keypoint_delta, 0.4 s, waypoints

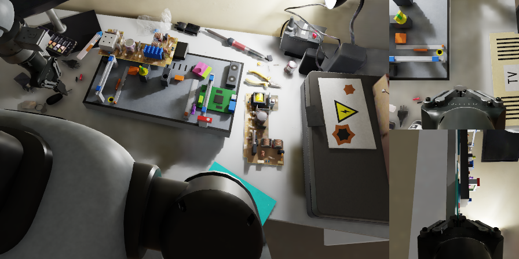R 142 860 79, -14 5 99, 0 -100 5, 4. L -361 715 419, 15 99 -4, -22 0 -98, 0. Camera 865, 0 92 40, 100 0 0

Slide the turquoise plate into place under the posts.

R501481504498498500498507500 L500500500500500500500500500
